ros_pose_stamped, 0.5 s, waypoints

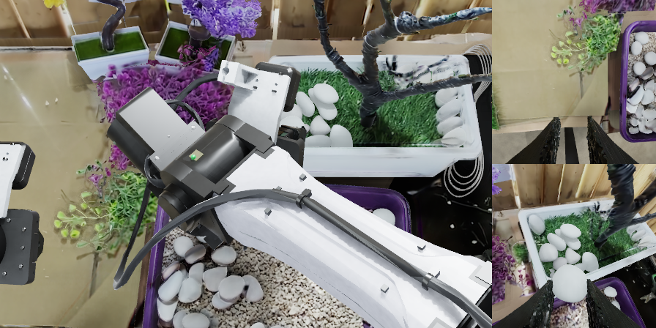R 375 -39 181, 69 -47 -56, -40 -88 25, 30. L 251 234 169, 36 -12 -93, -8 -99 10, 26. Camera 36 6 762, 46 0 -89, 0 -100 0
right_pose: {position: {x: 0.3745, y: -0.0390, z: 0.1813}, orientation: {x: 0.872, y: -0.131, z: 0.424, w: 0.206}}
right_gripper: {position: 0.0299}
left_pose: {position: {x: 0.2512, y: 0.2340, z: 0.1693}, orientation: {x: 0.981, y: -0.031, z: 0.183, w: 0.056}}
left_gripper: {position: 0.0257}

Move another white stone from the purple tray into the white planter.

right_pose: {position: {x: 0.4835, y: -0.0582, z: 0.1605}, orientation: {x: 0.863, y: -0.068, z: 0.406, w: 0.292}}
right_gripper: {position: 0.0000}
left_pose: {position: {x: 0.2513, y: 0.2339, z: 0.1693}, orientation: {x: 0.981, y: -0.031, z: 0.183, w: 0.057}}
left_gripper: {position: 0.0259}
